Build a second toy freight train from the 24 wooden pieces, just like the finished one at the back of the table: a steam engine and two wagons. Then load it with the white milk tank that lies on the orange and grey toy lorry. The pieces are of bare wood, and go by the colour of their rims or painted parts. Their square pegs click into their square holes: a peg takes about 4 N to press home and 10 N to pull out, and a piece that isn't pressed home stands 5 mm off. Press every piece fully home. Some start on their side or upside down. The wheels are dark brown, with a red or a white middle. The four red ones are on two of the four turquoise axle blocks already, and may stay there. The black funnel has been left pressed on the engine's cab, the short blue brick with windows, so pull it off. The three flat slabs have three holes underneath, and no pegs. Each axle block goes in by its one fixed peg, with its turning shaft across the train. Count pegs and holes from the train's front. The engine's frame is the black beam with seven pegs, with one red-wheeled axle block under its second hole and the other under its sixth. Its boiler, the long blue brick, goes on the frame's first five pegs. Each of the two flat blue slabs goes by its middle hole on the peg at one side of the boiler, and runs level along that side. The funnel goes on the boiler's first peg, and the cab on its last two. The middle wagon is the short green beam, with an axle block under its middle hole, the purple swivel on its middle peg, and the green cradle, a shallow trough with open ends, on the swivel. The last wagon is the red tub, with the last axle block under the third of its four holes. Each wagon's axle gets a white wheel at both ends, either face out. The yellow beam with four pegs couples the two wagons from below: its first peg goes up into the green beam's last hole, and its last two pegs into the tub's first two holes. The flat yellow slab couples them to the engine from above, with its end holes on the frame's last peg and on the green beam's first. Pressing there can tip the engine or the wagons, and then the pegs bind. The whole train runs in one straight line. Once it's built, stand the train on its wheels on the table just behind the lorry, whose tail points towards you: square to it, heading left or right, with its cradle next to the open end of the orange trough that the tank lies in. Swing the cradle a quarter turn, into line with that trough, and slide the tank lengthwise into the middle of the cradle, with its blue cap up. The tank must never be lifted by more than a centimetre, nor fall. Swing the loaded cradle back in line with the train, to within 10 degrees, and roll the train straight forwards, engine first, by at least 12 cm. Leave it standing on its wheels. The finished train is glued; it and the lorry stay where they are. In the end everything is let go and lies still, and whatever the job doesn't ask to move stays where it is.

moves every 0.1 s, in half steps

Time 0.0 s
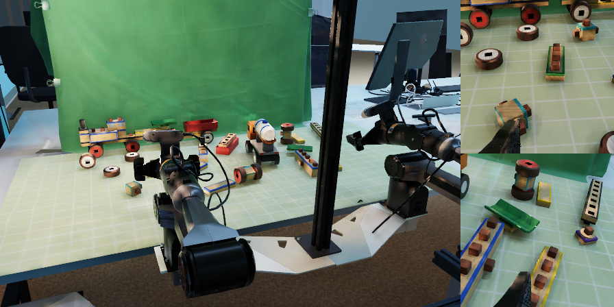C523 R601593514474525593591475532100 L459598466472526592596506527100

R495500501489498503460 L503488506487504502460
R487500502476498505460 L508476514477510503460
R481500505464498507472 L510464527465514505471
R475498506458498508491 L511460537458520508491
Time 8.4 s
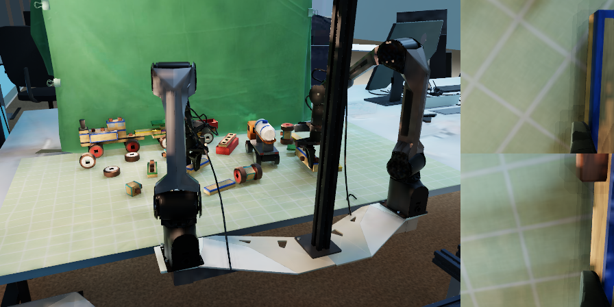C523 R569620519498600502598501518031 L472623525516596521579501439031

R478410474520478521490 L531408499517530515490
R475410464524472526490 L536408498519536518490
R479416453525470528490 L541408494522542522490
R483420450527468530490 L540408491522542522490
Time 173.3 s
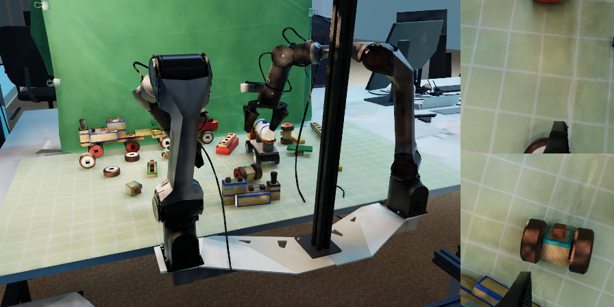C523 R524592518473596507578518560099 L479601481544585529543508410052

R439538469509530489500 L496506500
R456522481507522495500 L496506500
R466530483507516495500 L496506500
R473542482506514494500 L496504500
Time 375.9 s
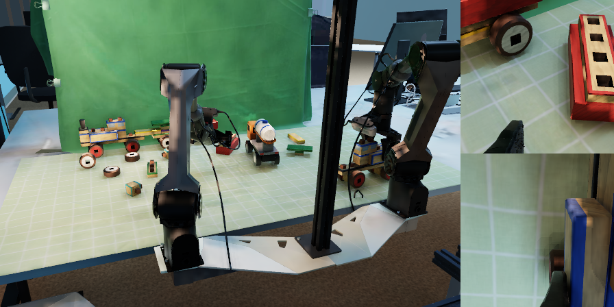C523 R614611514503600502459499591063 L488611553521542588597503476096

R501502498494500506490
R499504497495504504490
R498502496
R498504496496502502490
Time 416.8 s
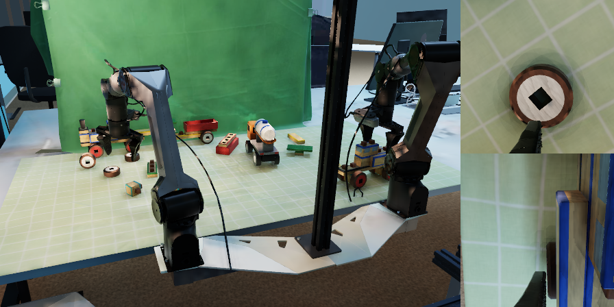C523 R614606514500600500458500591083 L416613519495597523597511477077

L465516508505474487500
L464516509505474487500
L472514504504478489500
L476510502503482490500
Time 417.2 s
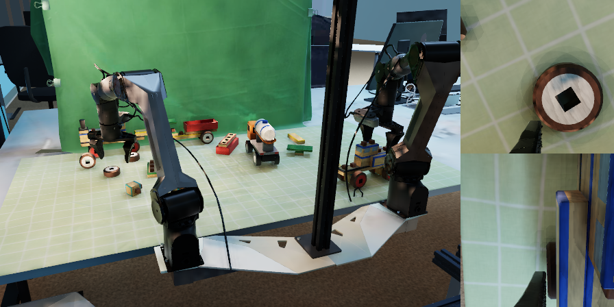C523 R614606514500600500458500591083 L411615520497597525599506489077

L482508503502484492500
L482508503502486492500
L485508503502486492500
L485508503504488493500
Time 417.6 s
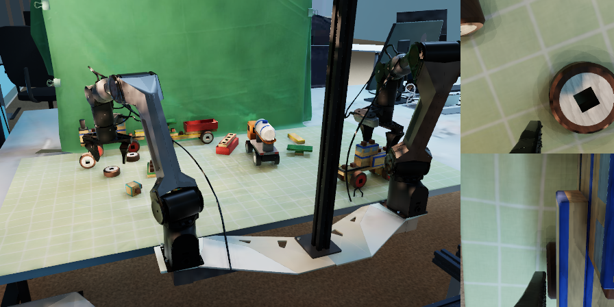C523 R614606514500600500458500591083 L408617520498597525600503496077

L485508503503488495500
L485506503503488495500
L491504504503490495500
L495502504502494497500
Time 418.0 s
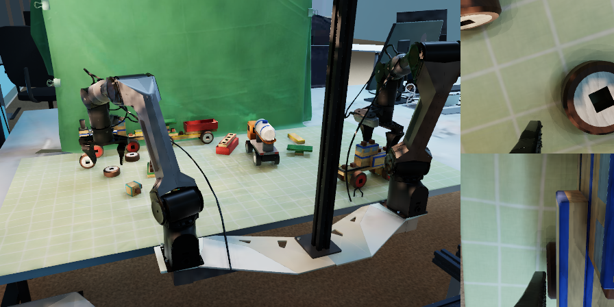C523 R614606514500600500458500591083 L406618520499597526600501501077

L500500504
L500500504
hold
hold
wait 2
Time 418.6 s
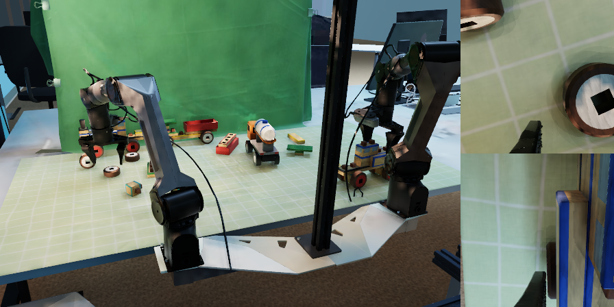C523 R614606514500600500458500591083 L405618520499596526600501501077

hold
hold
hold
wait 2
L503516506
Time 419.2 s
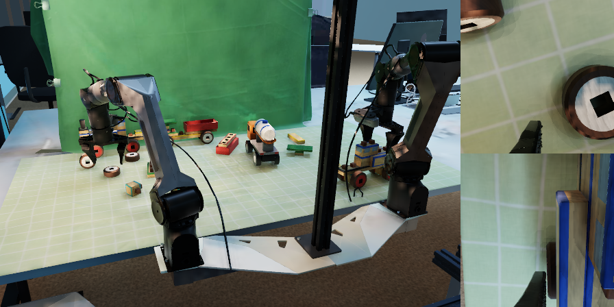C523 R614606514500600500458500591083 L406618521500596527600500502077

L504530509
L505538512
L503530511
L506528510
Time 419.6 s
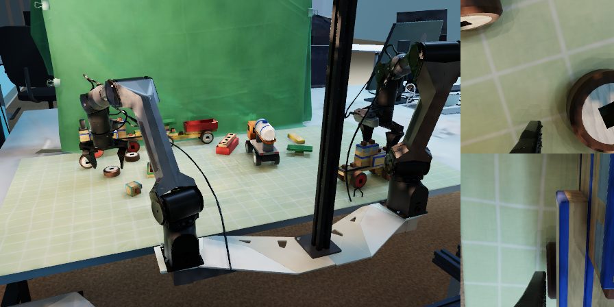C523 R614606514500600500458500591083 L405622521500597526600499503077

L506526510
L504526509
L504526509
L505522507
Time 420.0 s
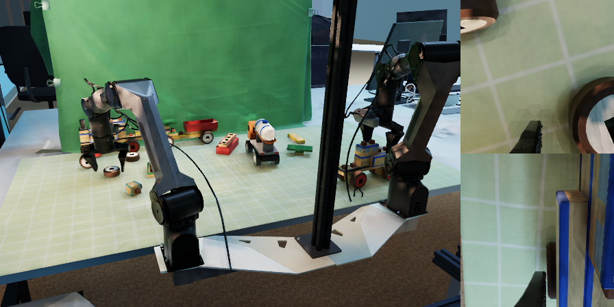C523 R614606514500600500458500591083 L405625522500597526600499503077

L505520507
L505522507
L505518507
L506514506
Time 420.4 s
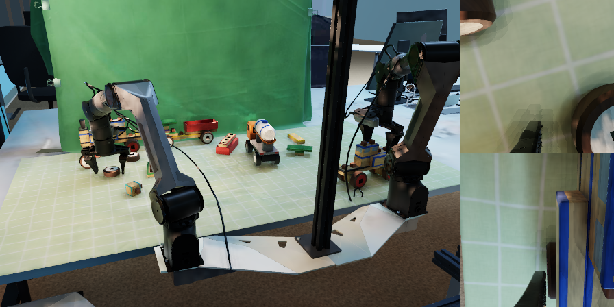C523 R614606514500600500458500591083 L405628523500597526600499503077

L507510504
L505506503
L505506503
L505506503
L505506503
L505506503
L505506503
L505506503
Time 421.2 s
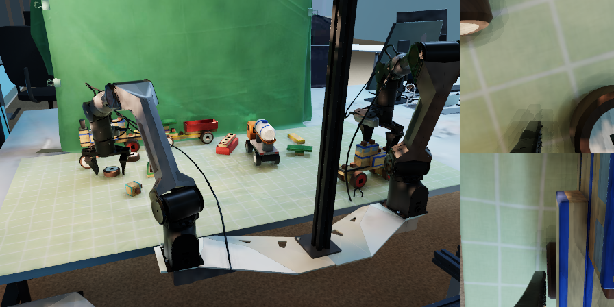C523 R614606514500600500458500591083 L406628523500597526600499503077

L503504502
hold
hold
hold
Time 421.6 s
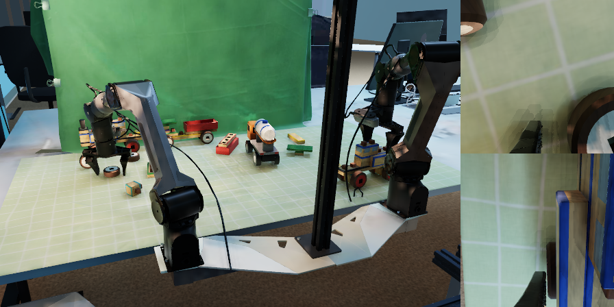C523 R614606514500600500458500591083 L406629523500597526600500503077

L500498500500502500462
L500498500500502500462
L500500500500500500475
L500500500500500500488
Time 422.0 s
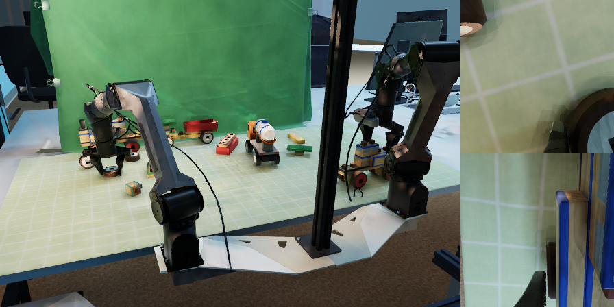C523 R614606514500600500458500591084 L406629523500597526600500503052

L500498500500500500489
L500498500500500500489
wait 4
L500478500
L502456501
L522438499498498499490
L542426495498496499490
L562432490497494501490
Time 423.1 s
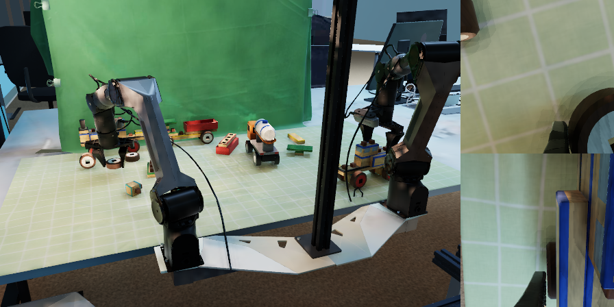C523 R614606514500600500458500591084 L410620524500596527600499504052

L573446482496492500490
L577460475494490499490
L578466469494488499490
L577466464493488500490
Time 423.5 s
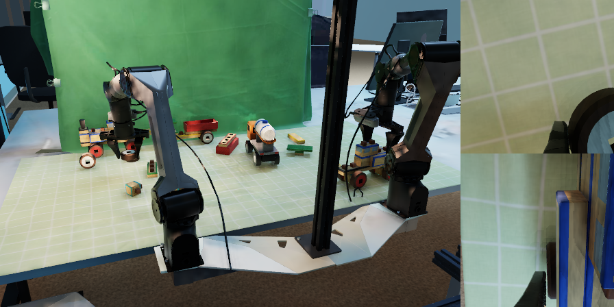C523 R614606514500600500458500591084 L423613521500597525600498509052

L574466464495488501490
L572468461496488502490
L569470457496488502490
L567472456497488501490
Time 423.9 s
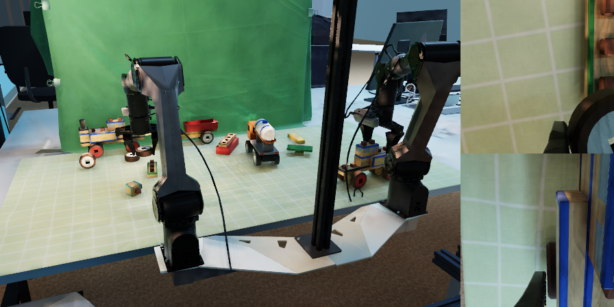C523 R614606514500600500458500591084 L436608515499597523599498515052

L564474454499486502490
L564478449499486502490
L561480447500486504490
L558482444501488505490
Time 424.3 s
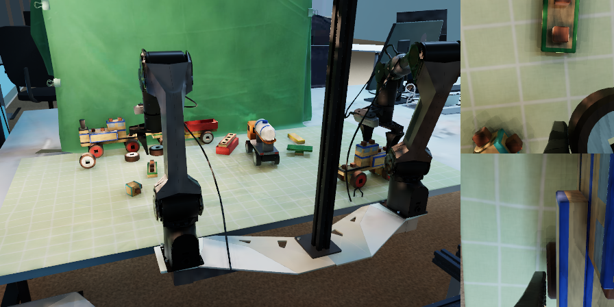C523 R614606514500600500458500591084 L449605507497598522598498521052

L555484442502486504490
L551486440502486504490
L549492436502486504490
L545494434504486505490
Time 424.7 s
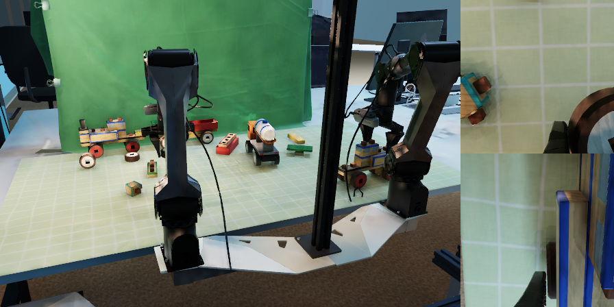C523 R614606514500600500458500591084 L459603496495597522596498528052

L538498439505488503490
L522498458505490503490
L515506467503492502490
L509514473502494504490
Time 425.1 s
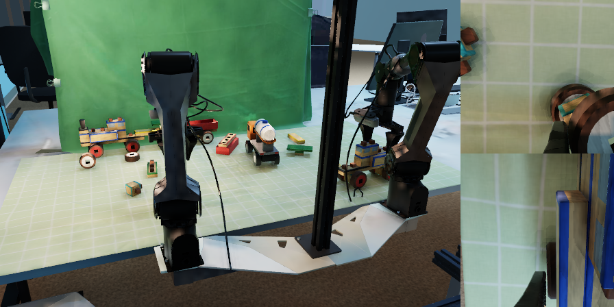C523 R614606514500600500458500591084 L464603488494597523594498533052

L508518475502494504490
L504512481504496505490
L498512492504498505490
L497512498
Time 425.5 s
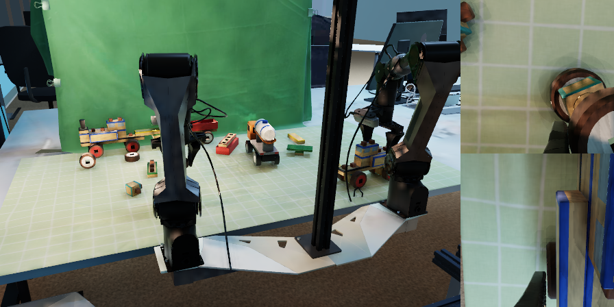C523 R614606514500600500458500591084 L466606485493597524594498535052

L495516501
L495516501
L495512501
L494512503
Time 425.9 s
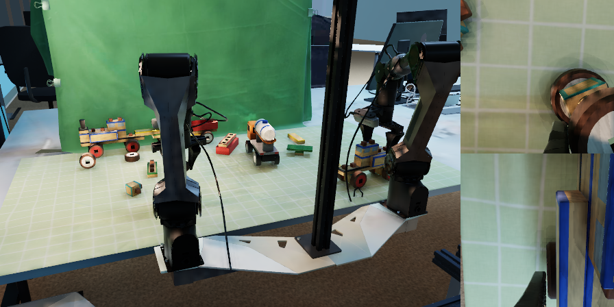C523 R614606514500600500458500591084 L466608485493597525594498535052

L494514503
L494514503
L495510501
L493506500
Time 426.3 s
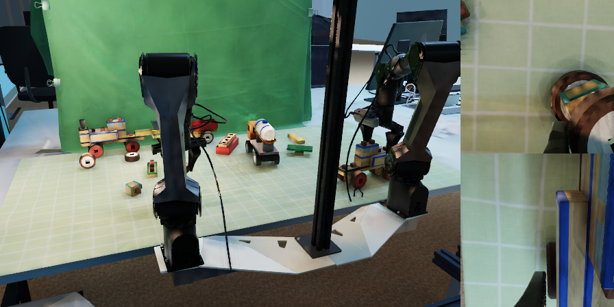C523 R614606514500600500458500591084 L466610485493596525594498535052

L493504500
L493504500
L494504503
L494504503
L495504501
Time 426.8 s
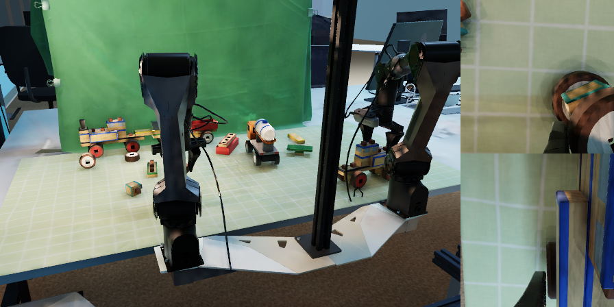C523 R614606514500600500458500591084 L466610485492596525594498535052

L495502501
L496502500
L496502500
L496502500
L495502501
L495502501
L497502501
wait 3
L496504500
L495506501500498500490
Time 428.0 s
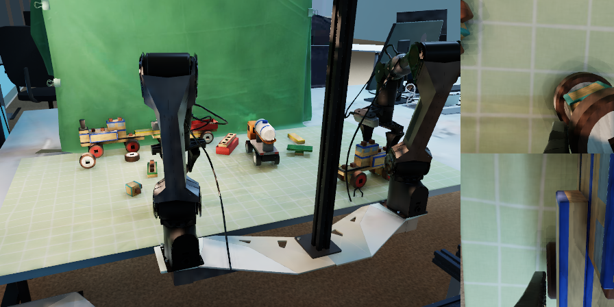C523 R614606514500600500458500591084 L465610485492596525594499535052

L496508500
L496510500
L496510500
L496508500
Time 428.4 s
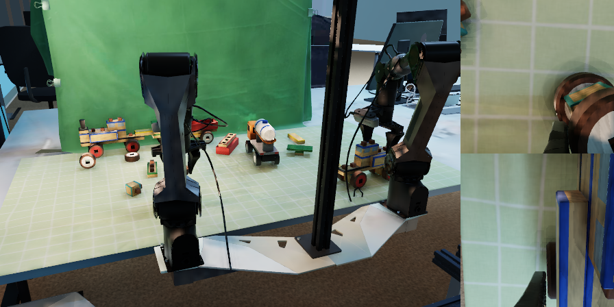C523 R614606514500600500458500591084 L465612485492596525594499535052

L496506500
L496504500
L496502500
L496500500
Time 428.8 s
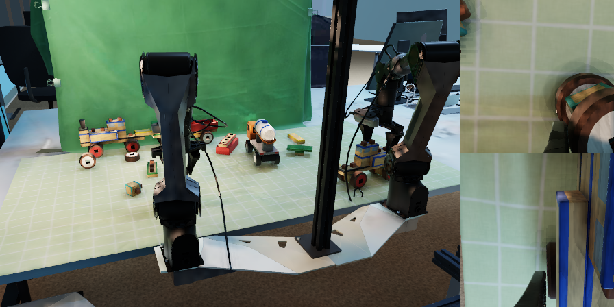C523 R614606514500600500458500591084 L465612485492596525594499535052

hold
hold
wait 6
L500504500
L500508500
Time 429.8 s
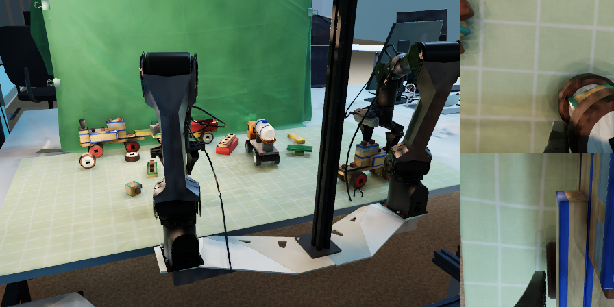C523 R614606514500600500458500591084 L465612485492596525593499535052

L502508501
L501510498
L502510497
L504510498
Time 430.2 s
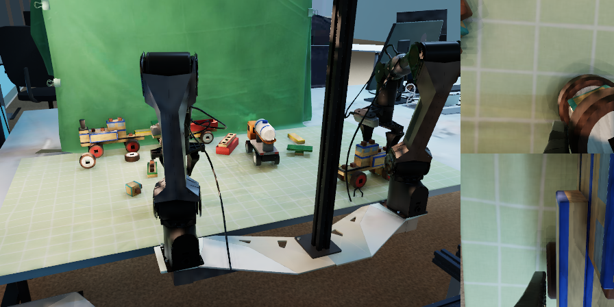C523 R614606514500600500458500591084 L465613485492596525594499535052

L502508497
L501508494
L501508494
L501506494
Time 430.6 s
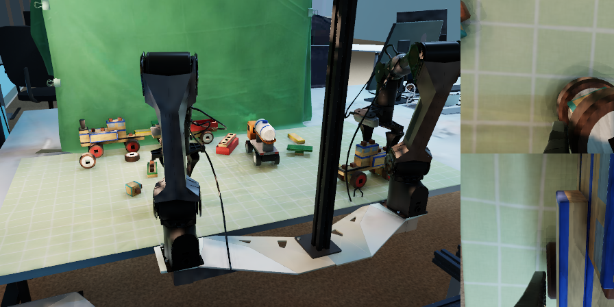C523 R614606514500600500458500591084 L465614485492596526594498535052

L501506491
L501506491
L501506491
L501506491
L501506491
L500506493
L500504493
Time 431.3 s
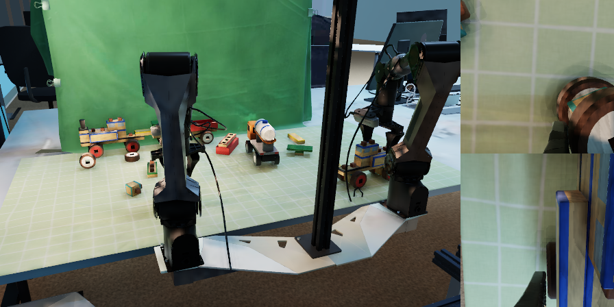C523 R614606514500600500458500591084 L465614485492596526593498536052

L501504494
L501504494
L500504493
L500504493
